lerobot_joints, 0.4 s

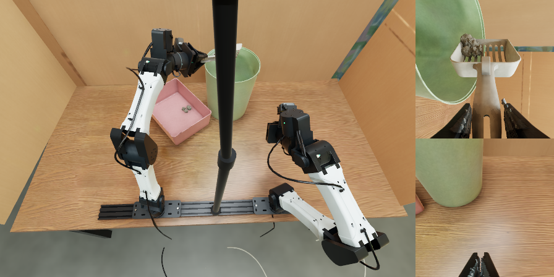R joints 23 40 60 -56 17 14, 222 -211 310, 82 0 -57, 0 -100 -1, 0. L joints -13 105 116 -38 40 -66, 461 42 409, 53 -78 -33, 9 -33 94, 21. Camera -189 48 909, 51 -2 -86, -3 -100 0
{"right_j1.pos": 23.0, "right_j2.pos": 40.2, "right_j3.pos": 60.1, "right_j4.pos": -56.1, "right_j5.pos": 17.1, "right_j6.pos": 14.3, "right_grip.pos": 0, "left_j1.pos": -12.7, "left_j2.pos": 104.6, "left_j3.pos": 116.4, "left_j4.pos": -37.8, "left_j5.pos": 40.0, "left_j6.pos": -65.8, "left_grip.pos": 23}

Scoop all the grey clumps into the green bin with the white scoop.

{"right_j1.pos": 22.9, "right_j2.pos": 40.6, "right_j3.pos": 60.1, "right_j4.pos": -56.0, "right_j5.pos": 17.0, "right_j6.pos": 14.3, "right_grip.pos": 0, "left_j1.pos": -13.3, "left_j2.pos": 106.8, "left_j3.pos": 117.9, "left_j4.pos": -37.2, "left_j5.pos": 39.0, "left_j6.pos": -118.3, "left_grip.pos": 0}
